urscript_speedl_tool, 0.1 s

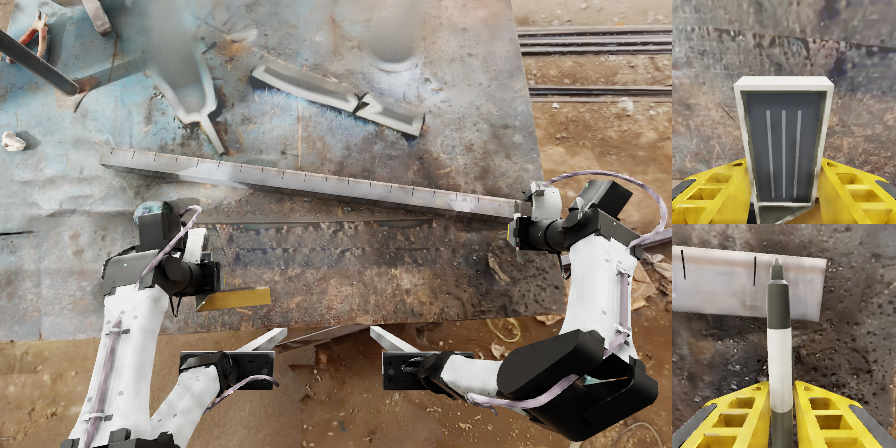R 423 713 145, 4 97 24, 100 -3 -5, 13. L -267 726 41, 0 100 2, 99 0 11, 40. Camera 804, 2 98 22, 100 -2 0

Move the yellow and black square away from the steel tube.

speedl(in_tool([-0.082, 0.104, 0.017, -0.02, -0.03, 0.20]), a=5) # right
rq_move(255) # right
speedl(in_tool([-0.002, -0.130, 0.012, 0.00, 0.00, 0.00]), a=5) # left
rq_move(255) # left
